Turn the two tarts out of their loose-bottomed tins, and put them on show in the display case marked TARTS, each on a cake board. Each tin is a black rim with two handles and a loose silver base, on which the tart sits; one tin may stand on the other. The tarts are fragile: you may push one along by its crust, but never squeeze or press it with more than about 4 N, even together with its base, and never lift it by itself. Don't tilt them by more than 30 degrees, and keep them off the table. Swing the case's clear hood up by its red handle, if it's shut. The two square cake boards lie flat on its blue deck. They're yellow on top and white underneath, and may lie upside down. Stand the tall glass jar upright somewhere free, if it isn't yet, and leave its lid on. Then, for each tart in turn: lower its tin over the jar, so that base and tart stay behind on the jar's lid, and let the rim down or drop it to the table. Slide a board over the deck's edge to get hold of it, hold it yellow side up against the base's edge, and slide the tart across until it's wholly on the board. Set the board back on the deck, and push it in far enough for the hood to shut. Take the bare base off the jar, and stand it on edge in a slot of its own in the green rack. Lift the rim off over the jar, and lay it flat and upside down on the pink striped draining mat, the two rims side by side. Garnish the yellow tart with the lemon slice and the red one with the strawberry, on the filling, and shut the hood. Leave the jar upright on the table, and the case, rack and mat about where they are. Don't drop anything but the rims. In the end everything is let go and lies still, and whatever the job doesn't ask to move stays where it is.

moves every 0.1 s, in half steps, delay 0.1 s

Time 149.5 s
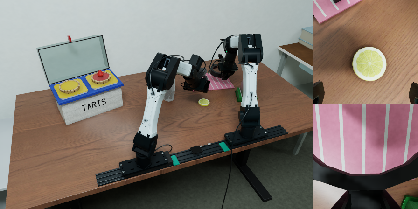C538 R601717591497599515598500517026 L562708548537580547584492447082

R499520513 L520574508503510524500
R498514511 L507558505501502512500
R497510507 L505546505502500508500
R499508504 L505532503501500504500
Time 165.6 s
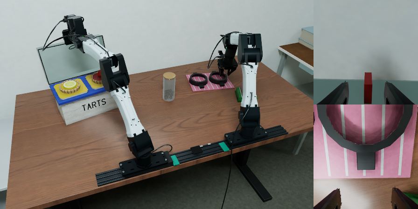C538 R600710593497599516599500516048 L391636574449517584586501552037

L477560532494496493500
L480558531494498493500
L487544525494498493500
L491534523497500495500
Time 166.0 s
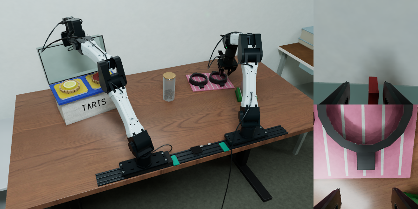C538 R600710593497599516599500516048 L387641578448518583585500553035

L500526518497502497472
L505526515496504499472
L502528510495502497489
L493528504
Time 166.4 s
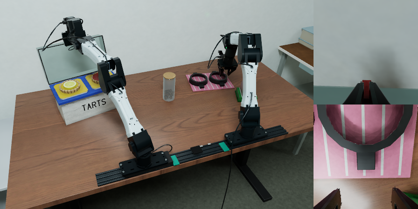C538 R600710593497599516599500516048 L388641580449518584585500552010

L493528506495500497500
L493528506
L493526504
L493528506
L496504484
L500482465496496499500
L507480457493498497500
L516480451493500495500
L524478441490500494500
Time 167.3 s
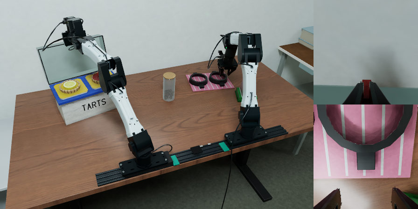C538 R600710593497599516599500516048 L389641579449519584585500552010

L528478434488500492500
L532480425486500493500
L535482420486500491500
L540486415484500491500
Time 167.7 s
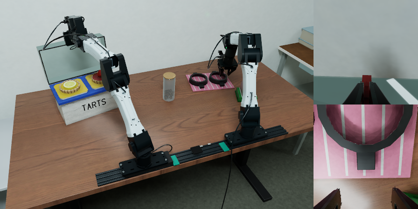C538 R600710593497599516599500516048 L394639571450525583585500552010

L540490415484500491500
L543498410484500491500
L546504405483500489500
L553516398481502488500
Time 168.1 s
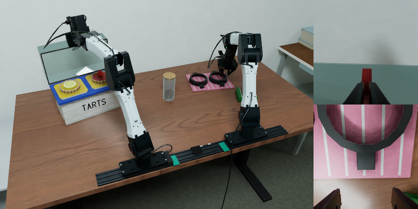C538 R600710593497599516599500516048 L400638560451534580585500552010

L556526395479502488500
L557540391477500487500
L560550392476500485500
L556564395476500485500
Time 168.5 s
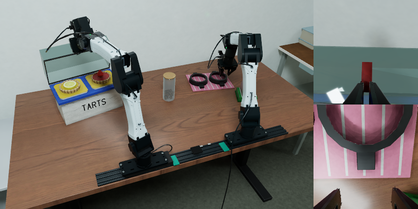C538 R600710593497599516599500516048 L408642547453544577585500552008

L554572402477502487500
L548582415479502488500
L500500500500500500500
L500500500500500500500
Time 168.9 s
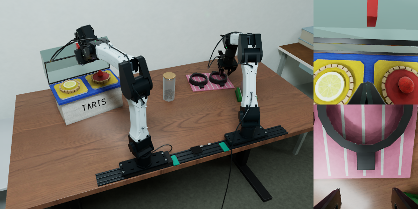C538 R600710593497599516599500516048 L415651533456555571585501553005

L496496501
L503520487
L504518489
L504514491
L502506498498500498500
L500500500500500500500
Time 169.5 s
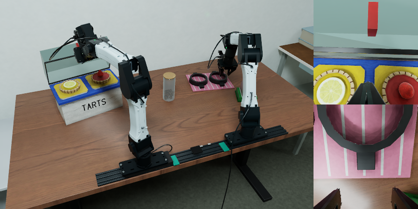C538 R600710593497599516599500516048 L414648534455553572585501553005

hold
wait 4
L489490515498498500534
L478480530496498499534
L470478548493500495515
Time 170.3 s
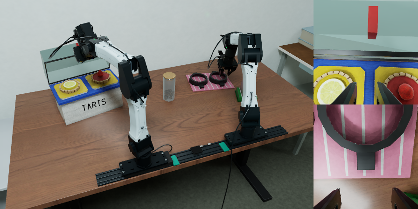C538 R600710593497599516599500516048 L413646535454552572585501553030

L469488560488500492500
L469502562490500492500
L471510562494500493500
L476520548494498493500
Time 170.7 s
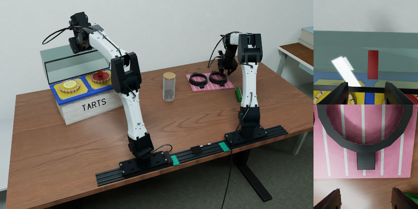C538 R600710593497599516599500516048 L408642544456556570585501553038

L479524544497498495500
L487524532497498495500
L491524525497500495500
L500518516497502497470
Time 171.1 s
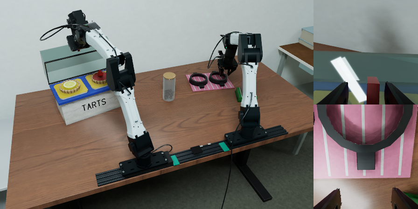C538 R600710593497599516599500516048 L404643550456557570585500553038

L507512513498504498469
L506512509497504497487
L498512502
L498512502
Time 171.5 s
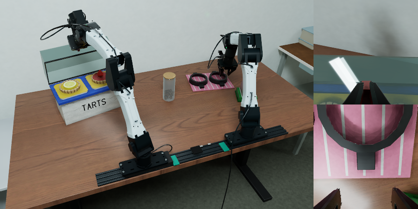C538 R600710593497599516599500516048 L405643552458557571586500551010

L498512502
L498512502
L498512502
L498508484498498498500
L498502466498496500500
L511510457
L524516452495500497500
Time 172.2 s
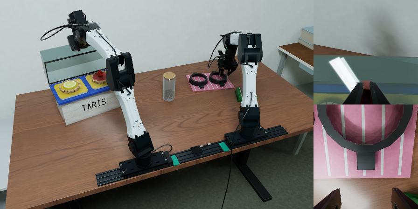C538 R600710593497599516599500516048 L405643552457556571586500551010

L533526437492500494500
L539534428490500494500
L545546418488500492500
L548558413488500492500
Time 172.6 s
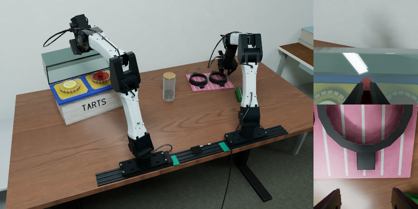C538 R600710593497599516599500516048 L409646545458556571586500551010

L549572411488500491500
L551584410488500491500
L550596415496498493500
L549606417505498495500
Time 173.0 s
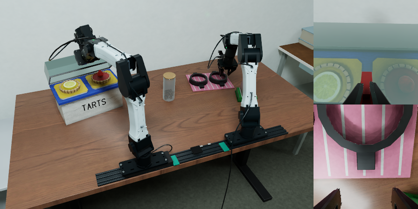C538 R600710593497599516599500516048 L416656533458557571586500551010

L546616424513498501500
L542620431519498504500
L536620441522498505500
L529618448520498506500
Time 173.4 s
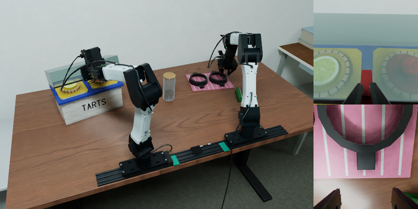C538 R600710593497599516599500516048 L420666526453540579586500551010

L523622458515498501500
L517626465510498498500
L514618472505498497500
L511612477503498495500
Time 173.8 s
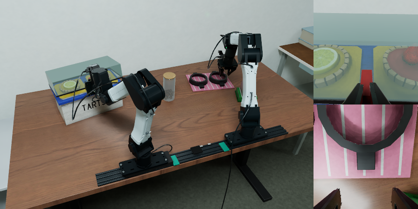C538 R600710593497599516599500516048 L423675522450520584586500551010

L508606480503498493500
L509602484501500494500
L505594487500500492500
L504588489498500492500
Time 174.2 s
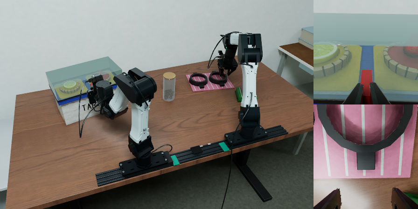C538 R600710593497599516599500516048 L424683520449505586586500551010

L502578491496498491500
L502572491491498490500
L502562500490500490500
L500550508488500492500
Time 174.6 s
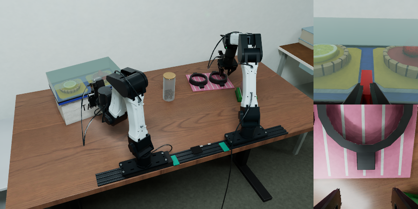C538 R600710593497599516599500516048 L424683519449497586586500551010

L498550509486500493526
L497550507486500491526
L500534502491500496514
L504510499
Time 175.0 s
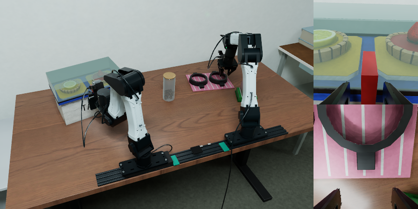C538 R600710593497599516599500516048 L423689520449503586586499551035

L504510499
L504508499
L509494486498500498500
L514480472
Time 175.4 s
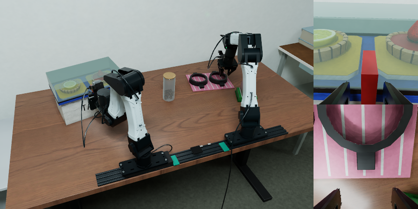C538 R600710593497599516599500516048 L423690520449504586586499551035

L525468464
L535466457501502504500
L541488446497502503515
L544498439496502501515
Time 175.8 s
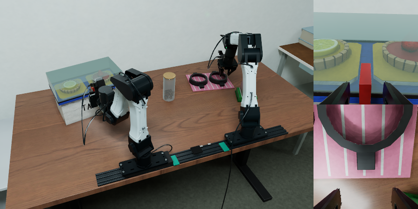C538 R600710593497599516599500516048 L426683516449502586586500551039

L539502444496502501517
L533506454496502499511
L525514466495502497505
L520516473
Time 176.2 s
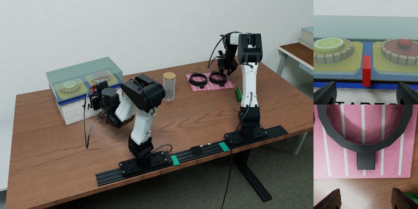C538 R600710593497599516599500516048 L431680508448502585585500552060

L514518480495502497500
L513522485493502497500
L511522487495502497500
L512520489
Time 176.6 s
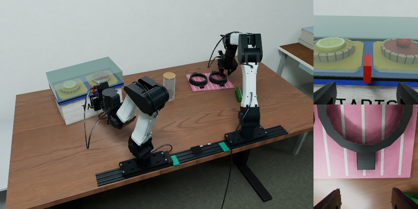C538 R600710593497599516599500516048 L431680508448502585585500552060

L512520489
L512520489
L512520489
L512520489
L512520489
L508514492
L505508495
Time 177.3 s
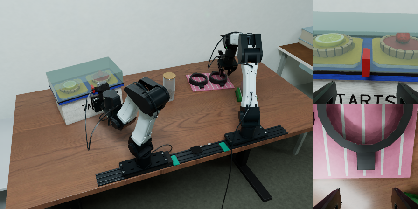C538 R600710593497599516599500516048 L432682506448504586586500552060

L503506497
L502504498
L502504498
L502504498
L502504498
L502504498
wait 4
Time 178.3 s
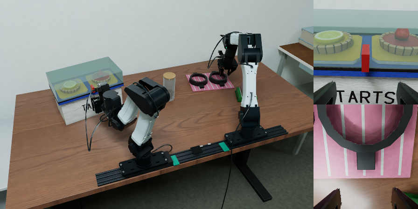C538 R600710593497599516599500516048 L433683506449504586586500551060

hold
hold
hold
hold
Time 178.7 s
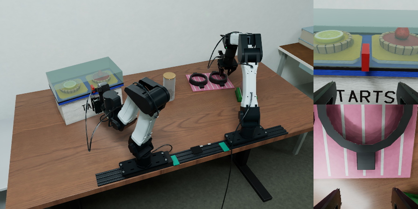C538 R600710593497599516599500516048 L433683506449505586586500551060

hold
hold
hold
hold
